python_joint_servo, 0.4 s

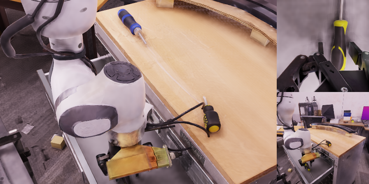R joints -8 35 1 -145 9 180 -90, 416 -60 -191, 0 0 -100, -97 26 0, 49. Camera 189 -477 539, 39 62 -68, 85 -53 0
arm.servo_j([-0.137, 0.611, 0.023, -2.525, 0.148, 3.138, -1.576])
arm.gripper.move(0.049)

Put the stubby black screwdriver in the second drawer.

arm.servo_j([-0.077, 0.376, -0.037, -2.612, 0.140, 2.986, -1.518])
arm.gripper.move(0.050)
